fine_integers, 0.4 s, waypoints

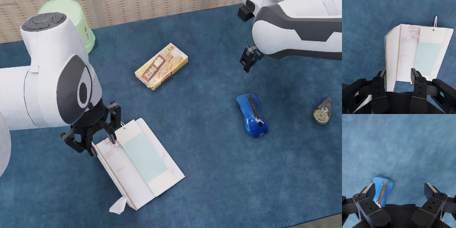R 596 -342 119, 0 0 -100, 39 -92 0, 85. L 440 95 143, -23 -7 -97, 46 -89 -5, 42. Camera 119 3 859, 45 -10 -89, -21 -98 0
59596,-34158,11885,-30767,-6249,-35,8498,44030,9500,14258,30191,7480,-3848,4166

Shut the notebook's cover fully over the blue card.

61766,-39325,12485,-30696,-6319,10,8500,45360,6148,13258,31698,9918,-4673,4200
